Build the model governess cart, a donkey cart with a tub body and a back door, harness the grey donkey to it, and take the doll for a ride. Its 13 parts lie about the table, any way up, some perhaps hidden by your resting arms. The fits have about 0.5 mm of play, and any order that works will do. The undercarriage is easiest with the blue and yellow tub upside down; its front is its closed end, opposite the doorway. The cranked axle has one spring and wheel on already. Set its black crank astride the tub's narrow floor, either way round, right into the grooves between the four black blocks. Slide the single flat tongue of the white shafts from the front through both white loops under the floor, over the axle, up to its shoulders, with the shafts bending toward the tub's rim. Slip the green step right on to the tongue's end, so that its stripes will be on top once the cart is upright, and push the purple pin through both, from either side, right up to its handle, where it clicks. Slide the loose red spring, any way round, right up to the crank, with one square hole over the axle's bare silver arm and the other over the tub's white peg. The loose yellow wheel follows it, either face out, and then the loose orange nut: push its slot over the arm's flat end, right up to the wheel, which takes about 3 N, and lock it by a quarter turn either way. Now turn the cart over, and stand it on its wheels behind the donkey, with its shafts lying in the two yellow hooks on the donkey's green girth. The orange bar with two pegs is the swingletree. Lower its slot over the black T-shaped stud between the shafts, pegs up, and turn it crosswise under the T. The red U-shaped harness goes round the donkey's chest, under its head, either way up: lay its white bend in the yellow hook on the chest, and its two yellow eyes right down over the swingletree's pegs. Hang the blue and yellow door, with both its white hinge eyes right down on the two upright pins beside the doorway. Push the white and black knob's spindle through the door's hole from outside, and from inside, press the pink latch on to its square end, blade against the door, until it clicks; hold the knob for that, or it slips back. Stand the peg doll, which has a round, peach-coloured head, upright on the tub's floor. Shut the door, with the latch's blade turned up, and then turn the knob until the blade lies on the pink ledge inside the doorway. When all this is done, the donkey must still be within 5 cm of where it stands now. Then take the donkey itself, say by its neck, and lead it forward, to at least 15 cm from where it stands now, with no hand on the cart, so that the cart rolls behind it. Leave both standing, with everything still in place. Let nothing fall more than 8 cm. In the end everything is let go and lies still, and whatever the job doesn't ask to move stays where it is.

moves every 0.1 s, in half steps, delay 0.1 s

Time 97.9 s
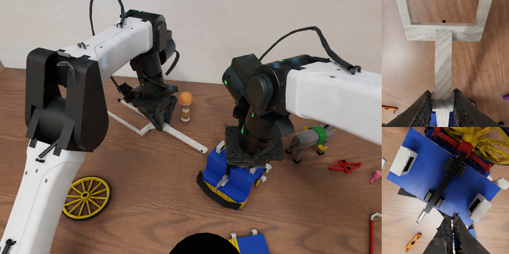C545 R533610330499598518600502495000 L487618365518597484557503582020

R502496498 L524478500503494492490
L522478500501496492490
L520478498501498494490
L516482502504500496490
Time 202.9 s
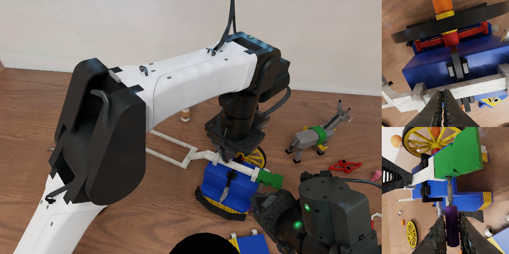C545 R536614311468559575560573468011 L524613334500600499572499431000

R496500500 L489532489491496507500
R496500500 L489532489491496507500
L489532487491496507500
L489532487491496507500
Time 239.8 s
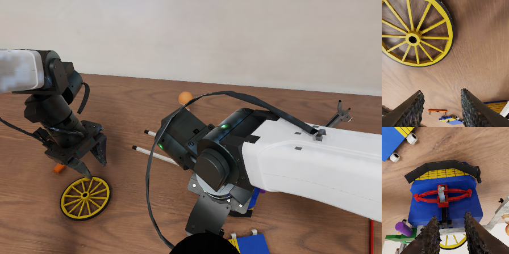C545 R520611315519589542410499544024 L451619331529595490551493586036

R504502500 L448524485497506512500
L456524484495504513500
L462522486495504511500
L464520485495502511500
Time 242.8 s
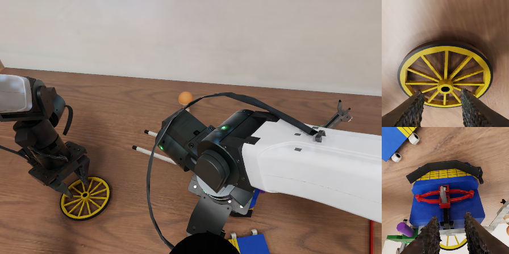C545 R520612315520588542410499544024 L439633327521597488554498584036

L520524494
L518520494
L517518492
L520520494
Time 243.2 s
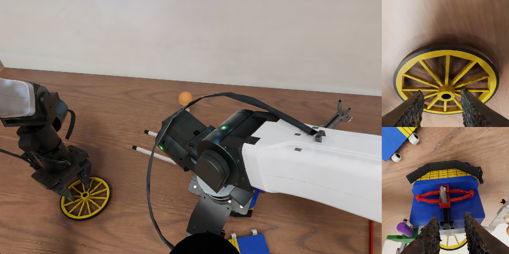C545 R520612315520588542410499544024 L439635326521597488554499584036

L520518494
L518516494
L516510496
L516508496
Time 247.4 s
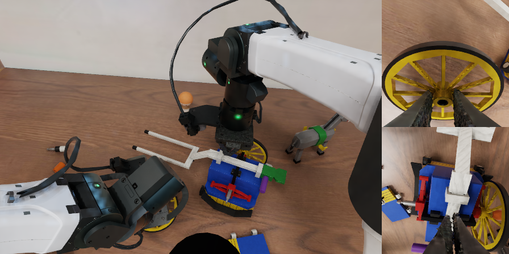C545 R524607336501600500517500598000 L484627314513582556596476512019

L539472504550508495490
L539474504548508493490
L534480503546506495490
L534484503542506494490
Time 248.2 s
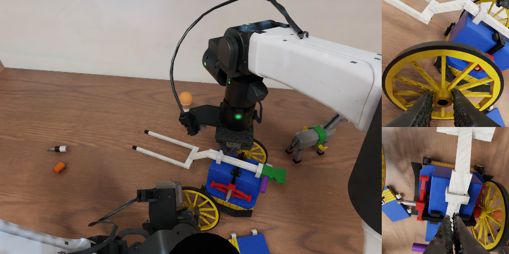C545 R524607336501600499518501598000 L506624310542546578587455479019

L536492496531504493490
L538494496529504491490
L542496496527504489490
L522500500520500498490
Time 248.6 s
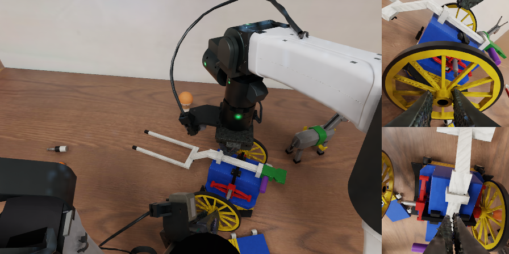C545 R524607336501600499518501598000 L516622307554527580577446467019

L507498507513496507490
L503484512510494503490
L503480512508494499490
L503480512508492499490
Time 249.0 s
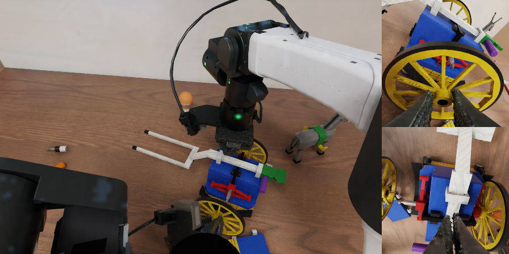C545 R524607336501600499518501598000 L517624306555525580577448463019

L503482512506492499490
L505482512506494497490
L503486508
L501490506
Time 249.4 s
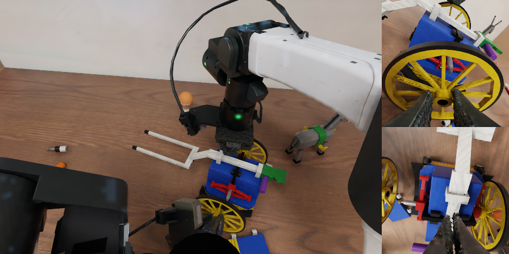C545 R524607336501600499518501598000 L517623307553523581578450463019

L500492504
L502494502
L502496502
L502496502
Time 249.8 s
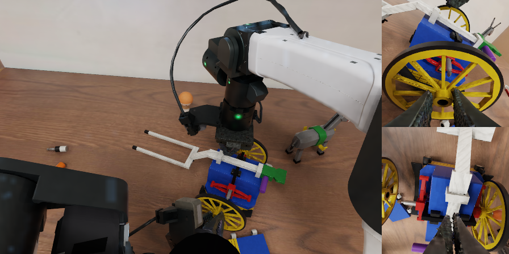C545 R524607336501600499517501598000 L518622307553522582578450463019

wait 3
R508508501502496500500
R514516503502494500500
R514522499502494500500
R511526491
R505520489
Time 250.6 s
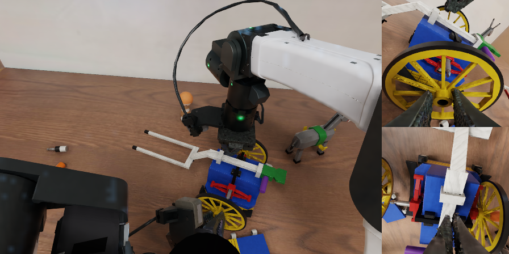C545 R525609337500600500516500599000 L518622307553522582578449463019

R503514490
R503512492
R503512490
R505514487498500498500
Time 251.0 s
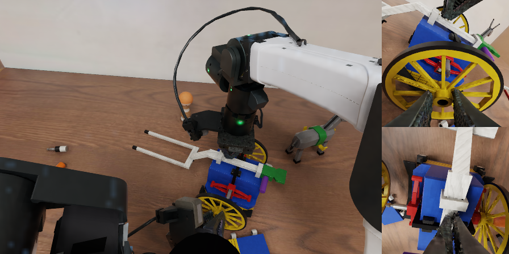C545 R525611337500600500515500599000 L518622307553522582578449463019

R507514485496500498500
R506518483494500497500
R508522479494500497500
R508524479492500497500
R510526477491500495500
R510526477491500495500
R510526477491500495500
R510526477491500495500
R510526477491500495500
R510526477491498495500
R510526477491498495500
R510526477491500495500
R510526477491500495500
R510526477491500495500 L503500506500498500490
R510526477491500495500 L503500510500496500490
R510526477491500495500 L505500514500494502490
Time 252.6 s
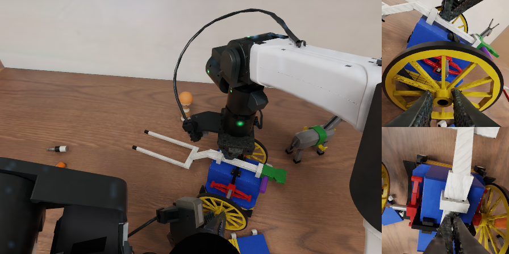C545 R525612337500600500515500599000 L519622308554521582577448463019

R510526477491500495500 L505504514500494502490
R510526477491500495500 L505504514502492502490
R510526477491500495500 L504506516502492502490
R510526477491500495500 L497512512501492506490
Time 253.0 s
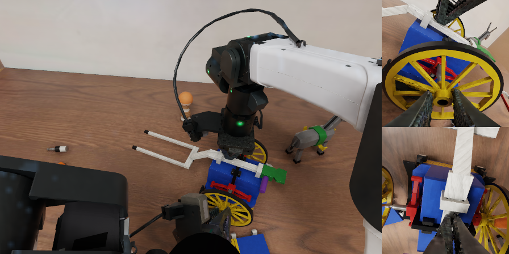C545 R525612337500600500515500599000 L521620309553520582576447464019

R508526477491500495500 L491518511501494508490
R508526477491500495500 L489522507501494510490
R510526477491500495500 L489522507501494508490
R510526477491500495500 L488522505501494508490
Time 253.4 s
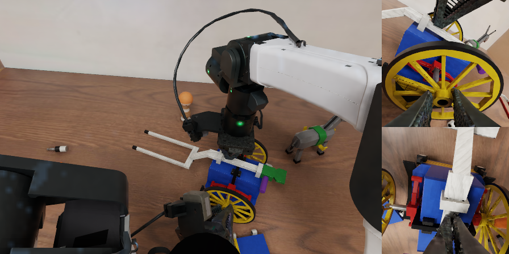C545 R525612337500600500515500599000 L522619310553519583576446464019

R510526477491500495500 L488522505501494510490
R508526477491500495500 L490516505501496508490
R510526477491500495500 L492508503
R510526477491500495500 L494506503
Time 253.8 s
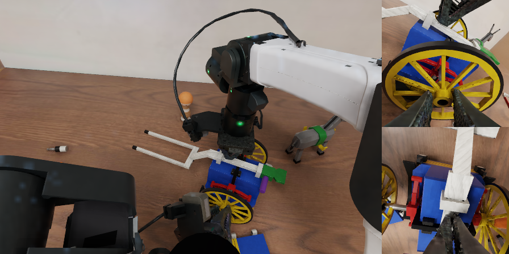C545 R525612337500600500515500599000 L521621310551520584578448465019

R510526477491500495500 L496504500
R510526477491500495500 L498504500
R510526477491500495500 L498504500
R510526477491500495500
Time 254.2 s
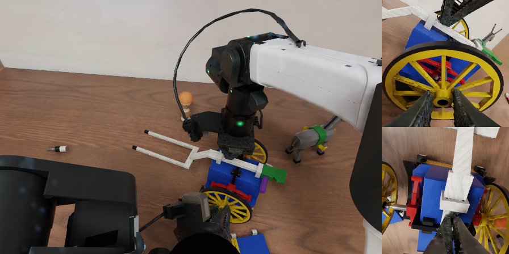C545 R525612337500600500515500599000 L521621311550520584579448466019

R510526477491500495500
R510526477491500495500
R510526477491500495500
R510526477491500495500 L502502496
R508526477491500495500 L503502492500504500490
R510526477491500495500 L503500492
R510526477491500495500 L503500492
R510526477491500495500 L503500492
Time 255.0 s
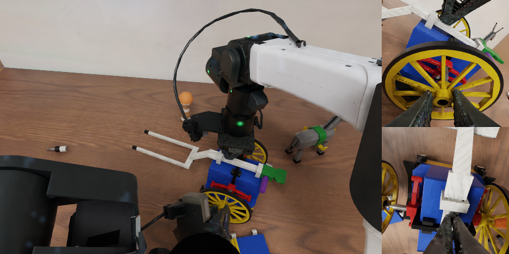C545 R525612337500600500515500599000 L520622311550521584579450466019

R510526477491500495500 L503500492
R510526477491500495500 L503500492
R510526477491500495500 L503500492
R510526477491500495500 L501500494
R510526477491500495500 L500502496
R510526477491500495500 L500502496
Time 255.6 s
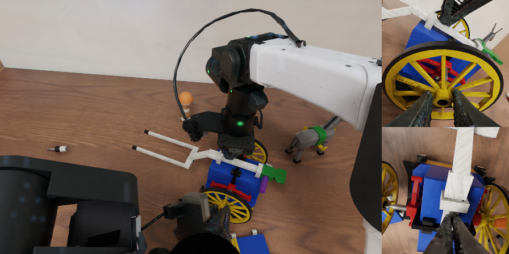C545 R525612337500600500515500599000 L520622311550520584579449465019

R510526477491500495500 L502502496
R510526477491500495500 L502502496
R508526477491500495500 L502500496
R510526477491500495500
R510526477491500495500
R510526477491500495500
R510526477491500495500
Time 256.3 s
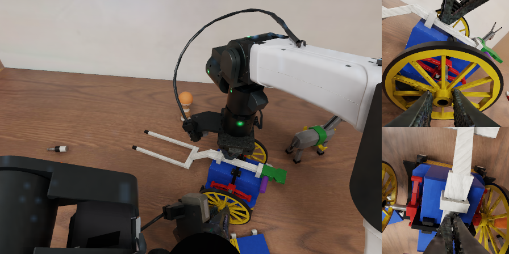C545 R525612337500600500515500599000 L520622310551521584579449465019

R508526477491500495500
R508526477491500495500 L502498500
R510526477491500495500
R510526477491500495500
R510526477491500495500
R510526477491500495500
R510526477491500495500 L502496500
R508526477491500495500 L502496500
R510526477491500495500 L502496500
R510526477491500495500 L502494502
R510526477491500495500 L502496502
R510526477491500495500 L502496502
R510526477491500495500 L502496502
R510526477491500495500 L502496502
R510526477491500495500 L502496502
R508526477491500495500 L502496502
R508526477491500495500 L502496502
R510526477491500495500 L502496502
R510526477491500495500 L502496502
R510526477491500495500 L502496502
R510526477491500495500
R510526477491500495500 L501498506
R508526477491500495500 L501498512498498500490
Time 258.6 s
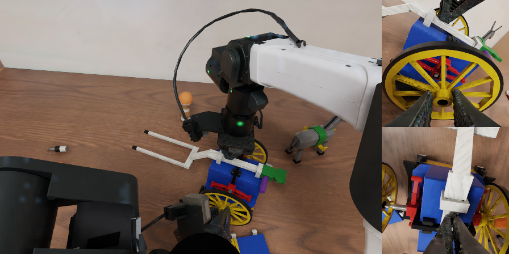C545 R525612337500600500515500599000 L521622310551521584579450465019

R510526477491500495500 L503498510
R510526477491500495500 L501498508
R510526477491500495500 L499502508
R508526477491500495500 L497504508
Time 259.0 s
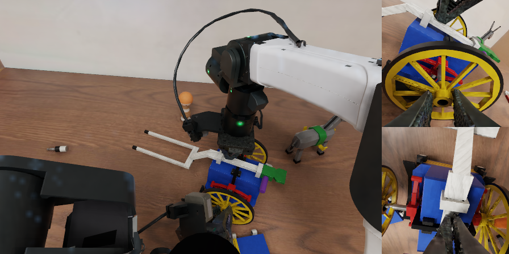C545 R525612337500600500515500599000 L522621310551521583579449464019

R510526477491500495500 L497504506
R510526477491500495500 L497504506
R510526477491500495500 L496502504
R508526477491500495500 L498502504
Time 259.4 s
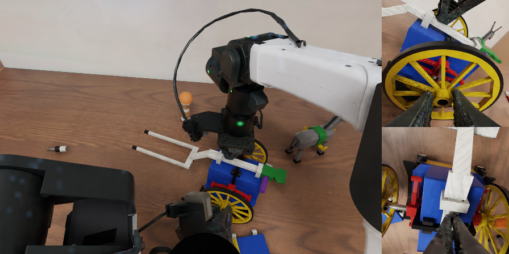C545 R525612337500600500515500599000 L521622311551521584579450465019

R510526477491500495500
R510526477491500495500
R510526477491500495500
R510526477491500495500 L500500502
R508526477491500495500 L500500504
R510526477491500495500 L503500508
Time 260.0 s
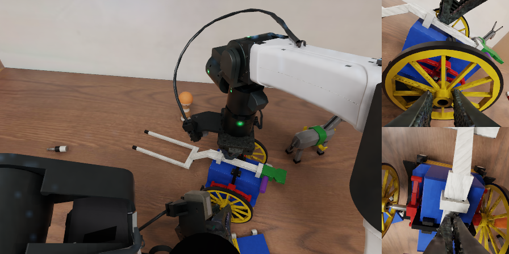C545 R525612337500600500515500599000 L521622311551522584579450465019

R510526477491500495500 L503500510
R510526477491500495500 L505500512
R510526477491500495500 L505500514
R510526477491500495500 L508500515
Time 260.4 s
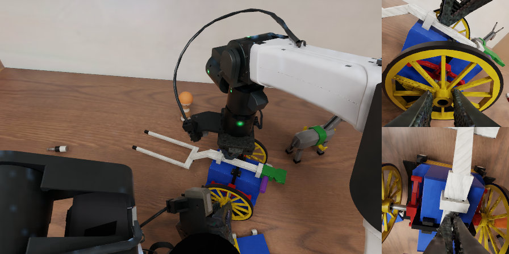C545 R525612337500600500515500599000 L522622313551522583579449465019

R510526477491500495500 L508502517
R510526477491500495500 L508500517
R508526477491500495500 L508502519
R508526477491500495500 L508502519
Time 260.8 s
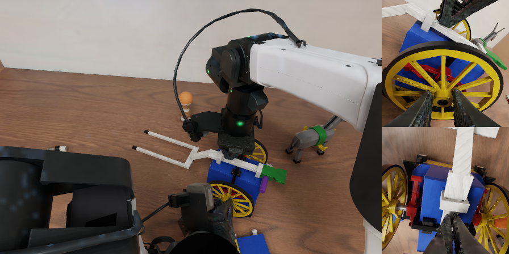C545 R525612337500600500515500599000 L523622314551522583578448466019

R510526477491500495500 L508502519
R510526477491500495500 L506502516
R510526477491500495500 L503500512504496502490
R508526477491500495500 L503500508506496501490
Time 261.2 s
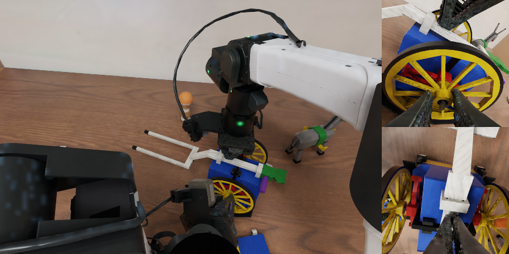C545 R525612337500600500515500599000 L524622317552523583578448466019

R508526477491500495500 L501500508506496501490
R510526477491500495500 L501500508504496502490
R510526477491500495500 L499498508504496502490
R508526477491500495500 L499498506504496502490
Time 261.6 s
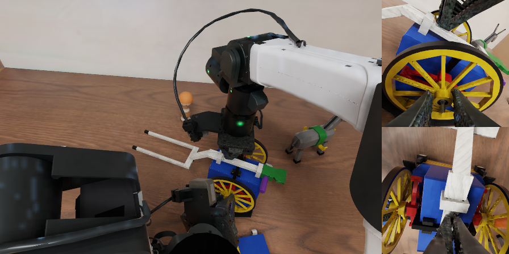C545 R525612337500600500515500599000 L524622317551522583578448465019

R508526477491500495500 L499498506
R508526477491500495500 L498498504
R510526477491500495500 L498498504
R510526477491500495500 L496498504
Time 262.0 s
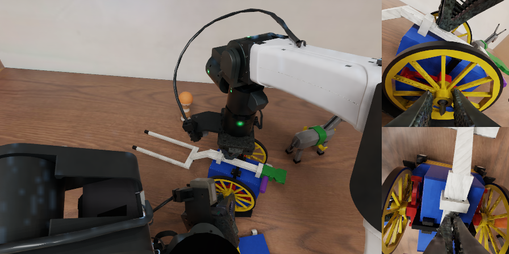C545 R525612337500600500515500599000 L524622318551521583579449465019

R508526477491500495500 L498498502
R508526477491500495500 L498500502
R508526477491500495500
R510526477491500495500
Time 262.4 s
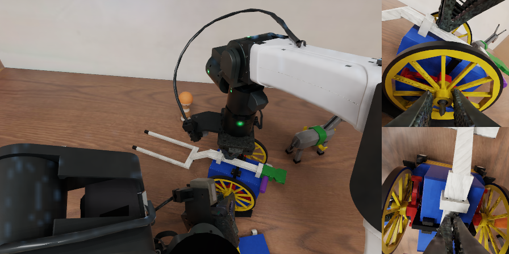C545 R525612337500600500515500599000 L524622318551521584579449465019

R510526477491500495500
R510526477491500495500
R508526477491500495500 L500502496
R508526477489500495500 L501504492498502502490
R508526477489500495500 L501504492498502502514
R508526477492500497500 L501504492498502502512
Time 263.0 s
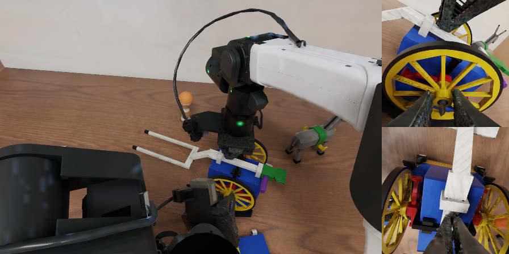C545 R525612337500600500515500599000 L524622318550521584579449465020

R508526479492500497500 L501504492498504502509
R508526477489500495500 L501506490498506502500
R510526477489500495500 L496504478498506502500
R508526477492500497500 L489502469
R508526479492500497500 L467498447498504504500
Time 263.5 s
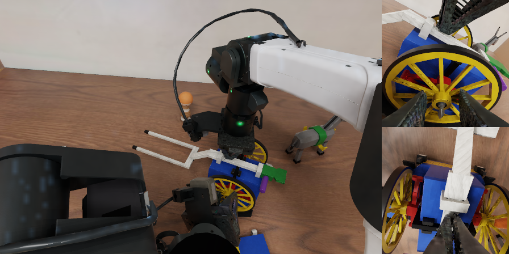C545 R525612337500600500515499599000 L524621318549520585579449466030

R508526475489500495500 L448494423497504508500
R508526477489500495500 L411502451496504537500
R508526477492500497500 L378512490496500561500
R508526479492500497500 L359514518493504569500
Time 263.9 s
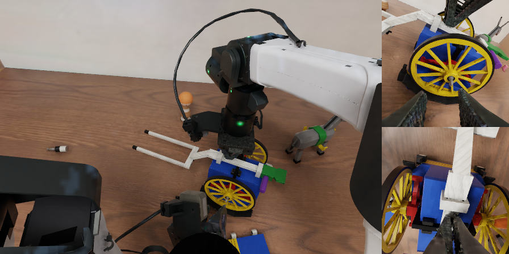C545 R525612337500600500515499599000 L514621310546528584586461466030

R508526477489500495500 L360520526487510572500
R508526477489500495500 L367528521478520564500
R508526477492500497500 L377534514470528559500
R508526479492500497500 L382542510463536550505
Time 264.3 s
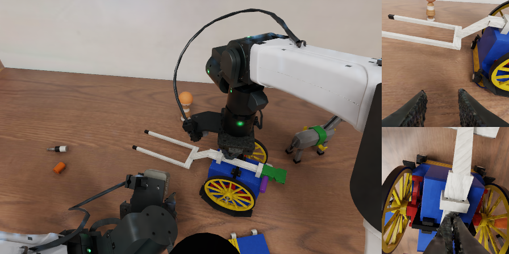C545 R525612337500600500515499599000 L487621319526548584596495473030

R508526477489500495500 L390546505460542542505
R510526477489500495500 L398550500461550528500
R508526477492500497500 L407548497460556518500
R508526479492500497500 L419540498468560501500
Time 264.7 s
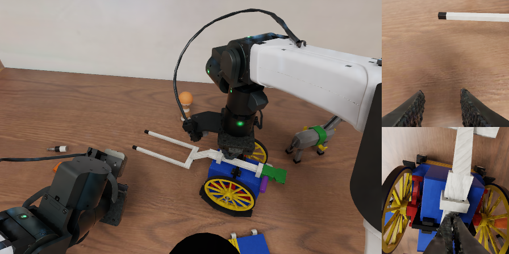C545 R525612337500600501515499599000 L459626325512568572596511473035

R508526477489500495500 L432524507479564488500
R510526477489500495500 L437514514494564477505
R508526477492500497500 L438508520507560469505
R508526479492500497500 L436502526527552465500
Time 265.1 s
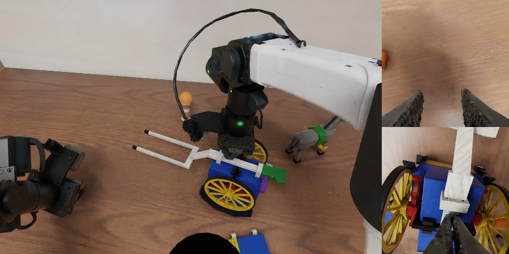C545 R525612337500600501515499599000 L438631328517579558593506465037

R508526477489500495500 L431496531541544464500
R508526477489500495500 L425490536557532468500
R508526477492500497500 L420484542567520471500
R508526479492500497500 L464478526554518475500
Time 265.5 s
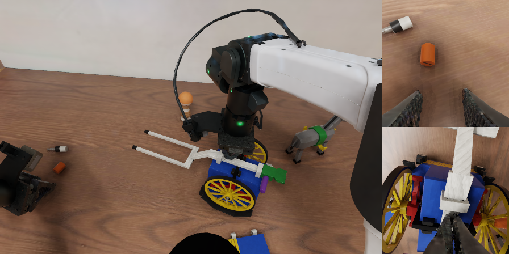C545 R525612337500600501515499599000 L414636334533568566590499456039

R508526477489500495500 L511476511534518477500
R510526477489500495500 L537472504522518482500
R508526477492500497500 L534478503517512484500
R508526479492500497500 L530484499512510483500
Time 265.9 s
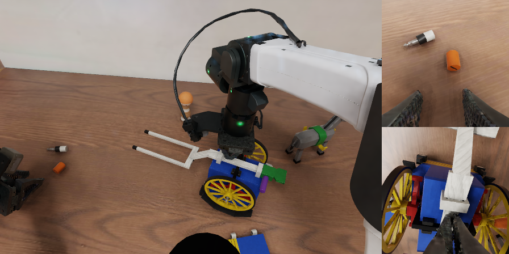C545 R525612337500600501515499599000 L409635336538557573588503452039

R508526477489500495500 L530488497508508483500
R508526477489500495500 L528492495507506485500
R508526477491500495500 L522494496505504487500
R508526479492500497500 L518498496503504490500
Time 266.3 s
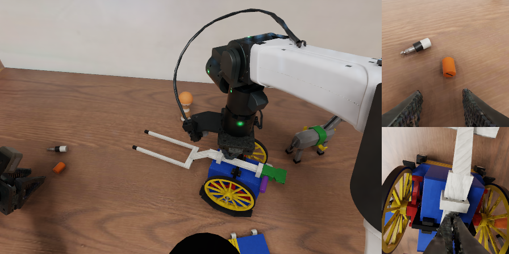C545 R525612337500600501515499599000 L410633337541553574587502450039

R508526477492500497500 L514502495499502492500
R508526477489500495500 L510504495
R510526477489500495500 L506504495
R508526477491500495500 L504502498
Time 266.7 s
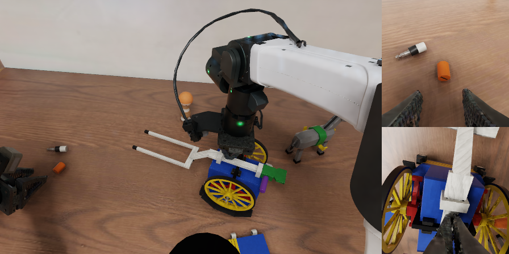C545 R525612337500600501515499599000 L412633337544550575586500449039

R508526479492500497500 L502502498
R508526477490500497500
R508526477489500495500
R508526477489500495500
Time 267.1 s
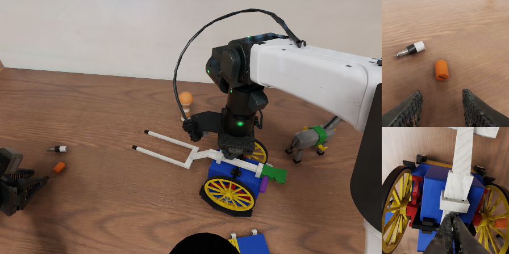C545 R525612337500600501515499599000 L413633336545550574586499449039

R508526479491500495500 L510512517500492502500
R508526479492500497500 L519522532500486502500
R508526479492500497500 L522524524493484495500
R508526477489500495500 L524532518487484487500
R508526477489500495500 L512528523489484491500
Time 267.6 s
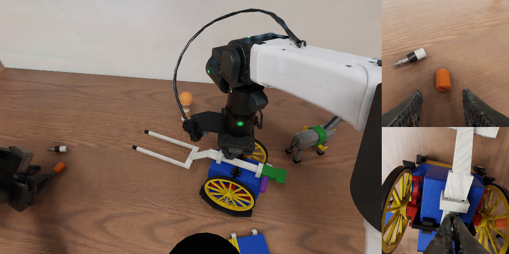C545 R525612337500600501515499599000 L415634340540548578587505452039

R508526479492500497500 L510526523491486493500
R508526479492500497500 L508524519489488493500
R508526477489500495500 L506522518491490495500
R508526477489500495500 L502518518494494499500
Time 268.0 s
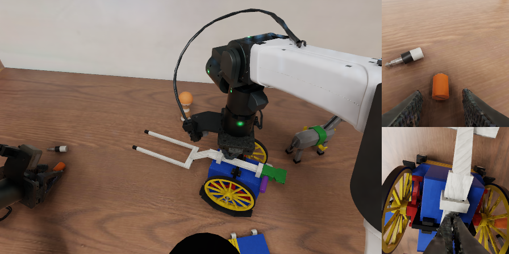C545 R525612337500600501515499599000 L417637344538548579590502456039

R508526477492500497500 L502516518494494499500
R508526479492500497500 L500514520
R508526477489500495500 L498510524
R508526477489500495500 L496508520
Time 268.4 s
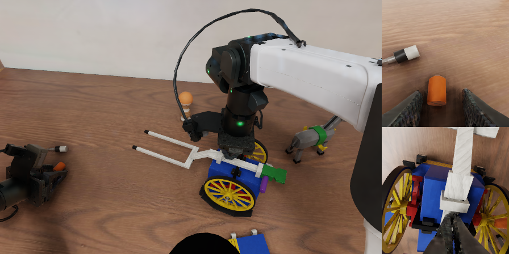C545 R525612337500600501515499599000 L419640345538549578590499456039

R508526477492500497500 L494504521
R508526479492500497500 L492504517
R508526475489500495500 L491504515
R508526477489500495500 L489504515
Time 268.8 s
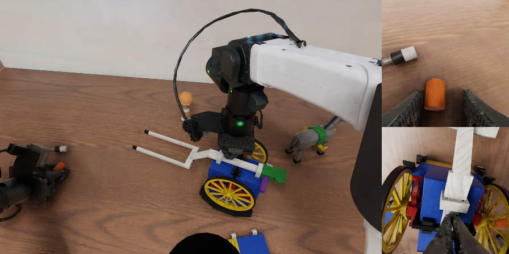C545 R525612337500600501515499599000 L420640346538549578590499457039

R508526477489500495500 L489504515
R508526479492500497500 L489504515500496504473
R508526479492500497500 L491504511498496504473
R508526477489500495500 L494502505498498502487
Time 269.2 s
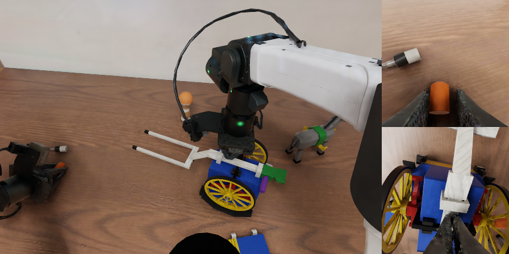C545 R525612337500600501515499599000 L419640347537549579590500457022

R508526477489500495500 L498502502498498502495
R508526479492500497500 L498502500498498502495
R508526479492500497500 L498502500498500500495
R508526477489500495500 L498502498500500500505
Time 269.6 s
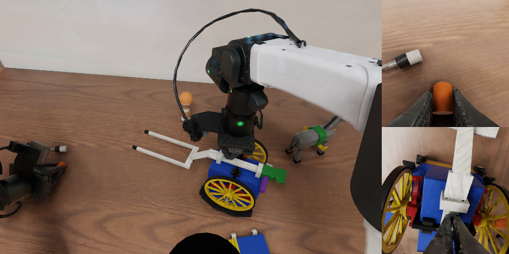C545 R525612337500600501515499599000 L419640348537549579590500457018

R508526477489500495500
R508526479492500497500
R508526479492500497500
R508526477489500495500
R508526477489500495500
R508526477491500495500
R508526479492500497500
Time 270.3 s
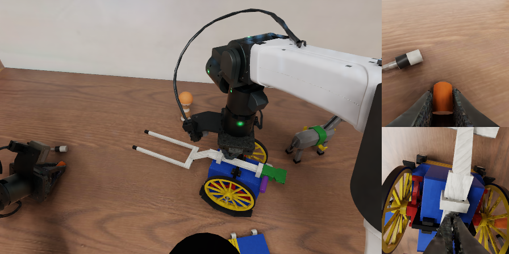C545 R525612337500600501515499599000 L419640348537549579590500457018

R508526477492500497500
R508526477489500495500
R510526477489500495500 L502502498
R508526477489500495500 L502502498
R508526479492500497500 L504502498
R508526479492500497500
R508526477489500495500
R508526477489500495500
R508526479492500497500
R508526479492500497500
R508526477489500495500
R508526477489500495500
R508526479492500497500
R508526479492500497500 L500486498
R508526477489500495500 L500472498
